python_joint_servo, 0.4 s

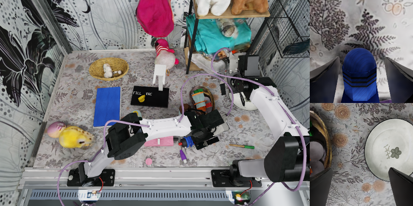R joints 2 80 64 -31 5 -11, 365 -316 161, 68 -7 -73, 12 -97 20, 82. L joints -71 129 102 -37 2 2, 169 -169 18, 13 -40 -91, -95 -30 -1, 65. Camera -117 6 852, 50 3 -86, 1 -100 -3
right.servo_j([0.028, 1.397, 1.112, -0.542, 0.087, -0.193])
right.gripper.move(0.082)
left.servo_j([-1.238, 2.256, 1.786, -0.651, 0.028, 0.033])
left.gripper.move(0.065)

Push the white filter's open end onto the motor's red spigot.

right.servo_j([0.022, 1.397, 1.112, -0.543, 0.088, -0.194])
left.servo_j([-1.241, 2.246, 1.786, -0.639, 0.050, 0.039])
left.gripper.move(0.067)
